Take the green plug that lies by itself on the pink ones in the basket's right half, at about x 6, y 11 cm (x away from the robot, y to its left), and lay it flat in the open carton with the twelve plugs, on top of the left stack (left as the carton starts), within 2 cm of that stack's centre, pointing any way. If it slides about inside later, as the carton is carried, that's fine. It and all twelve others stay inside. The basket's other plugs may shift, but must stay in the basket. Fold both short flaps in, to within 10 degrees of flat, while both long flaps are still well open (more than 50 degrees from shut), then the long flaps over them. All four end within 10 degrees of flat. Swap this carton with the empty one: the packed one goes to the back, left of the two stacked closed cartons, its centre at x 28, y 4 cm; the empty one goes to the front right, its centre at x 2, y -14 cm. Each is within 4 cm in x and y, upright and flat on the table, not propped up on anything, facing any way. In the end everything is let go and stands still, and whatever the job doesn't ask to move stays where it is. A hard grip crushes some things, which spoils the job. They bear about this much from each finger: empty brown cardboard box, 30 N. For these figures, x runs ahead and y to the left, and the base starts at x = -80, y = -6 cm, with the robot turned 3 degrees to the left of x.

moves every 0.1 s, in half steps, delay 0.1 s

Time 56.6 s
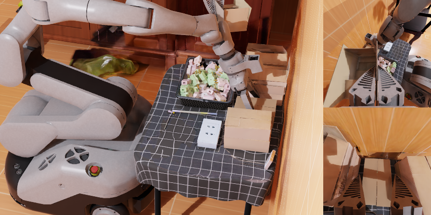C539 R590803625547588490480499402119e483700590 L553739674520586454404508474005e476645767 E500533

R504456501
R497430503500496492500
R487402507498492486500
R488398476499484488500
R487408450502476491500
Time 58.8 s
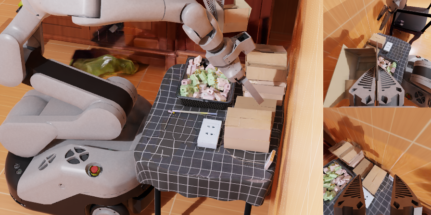C539 R575755588552583521539499408119e455668546 L553739674520586454404508474005e477645767 E500533

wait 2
L501506498e505498497
L505522488506504498500e518494483
L508546473513508495500e538490463
L504574453517514494500e558490444
L488598429517520495500e574496425
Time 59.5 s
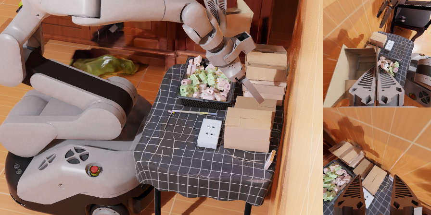C539 R575755588552583521539499408119e455667546 L556745670522588458403513478005e482644762 E500533

L471616402517526495500e586510409
L443634376514532496500e593528395
L407646355508534500500e593548387
L370644340502536506500e585566383
L339636333496536509500e575582383
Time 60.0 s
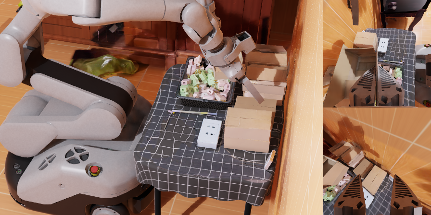C539 R575755588552583522539499408119e455667546 L546772640518591462402521503005e501649739 E500533

L320618340490532511500e558592390
L314594356487526514500e543592402
L322566381488522516500e528582418
L355542412491516513500e515566438
L406524448494508508500e507544463
